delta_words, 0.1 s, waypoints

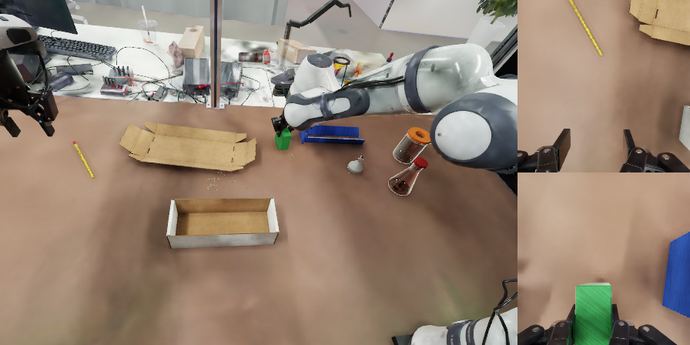R 181 643 751, -6 97 25, 96 -1 27, 35. L -429 418 413, 0 100 0, 99 0 16, 59. Camera 717, 10 76 64, 99 -13 0

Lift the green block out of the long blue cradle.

R right 0 tipaway 0 open 25 L right 0 tipaway 0 open 1
